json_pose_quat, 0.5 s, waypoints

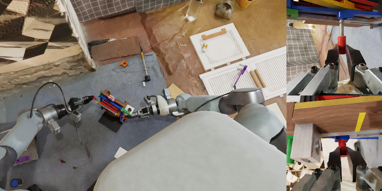R 314 -19 160, 29 96 2, -2 3 -100, 11. L 484 78 169, 6 -89 -46, -19 44 -88, 11. Camera 98 18 1202, 25 -15 -96, -52 -85 0
{"right": {"position": [0.314, -0.019, 0.160], "rotation": [0.709, -0.690, 0.110, -0.094], "gripper": 0.011}, "left": {"position": [0.484, 0.078, 0.169], "rotation": [0.026, 0.097, -0.849, 0.519], "gripper": 0.011}}

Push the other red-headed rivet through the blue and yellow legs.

{"right": {"gripper": 0.000}, "left": {"position": [0.484, 0.077, 0.162], "rotation": [0.025, 0.096, -0.850, 0.518], "gripper": 0.000}}
